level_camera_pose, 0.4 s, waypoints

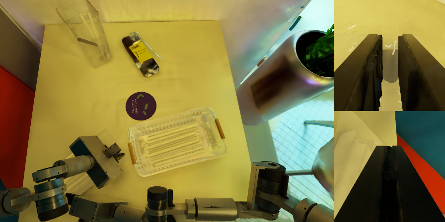R -264 685 -53, -90 41 16, -40 -91 7, 0. L -133 707 84, 29 93 24, 65 -1 -76, 11. Camera 750, 4 94 32, 100 -5 0
R434671237410541516460409507000 L467677271529593524565499424011

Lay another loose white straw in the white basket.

R434672237411543516458410508000 L468674275530591528569500428010
